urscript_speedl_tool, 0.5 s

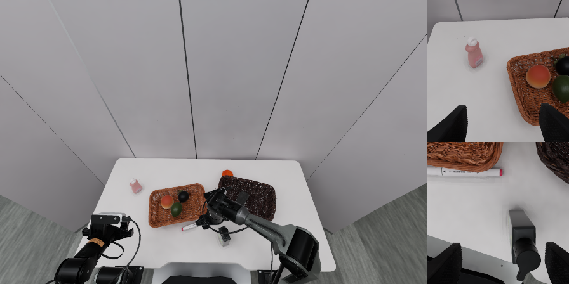R 11 809 261, -3 100 7, 93 0 35, 72. L -355 719 238, 0 62 79, 100 2 -1, 64. Camera 1000, 0 75 66, 100 -1 0

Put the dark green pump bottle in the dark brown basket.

speedl(in_tool([-0.044, 0.037, 0.018, -0.02, -0.09, -0.01]), a=5) # right
rq_move(68) # right
speedl(in_tool([0.000, 0.000, 0.000, 0.00, 0.00, 0.00]), a=5) # left
rq_move(90) # left
